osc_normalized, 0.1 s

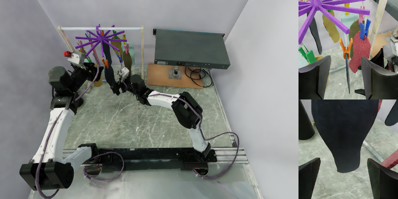R 402 189 194, 55 83 -8, 84 -55 1, 78. L 368 249 371, 91 -40 3, -40 -92 0, 50. Camera -123 6 856, 52 -3 -85, -2 -100 2

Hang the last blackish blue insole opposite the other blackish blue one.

[-0.033, -0.037, -0.006, 0.000, 0.000, 0.000, -0.82, -0.035, 0.022, 0.004, 0.001, -0.004, 0.005, -0.17]
